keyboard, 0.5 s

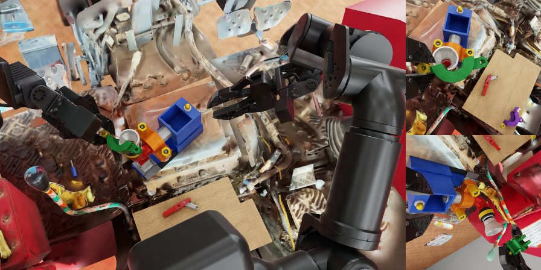R 30 877 501, -88 47 -10, -47 -79 39, 28. L -221 803 392, 35 93 7, -55 27 -79, 16. Camera 1167, 0 90 44, 100 0 0

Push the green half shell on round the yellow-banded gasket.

L> a27 f59 s9 k8 e6 j7 x16
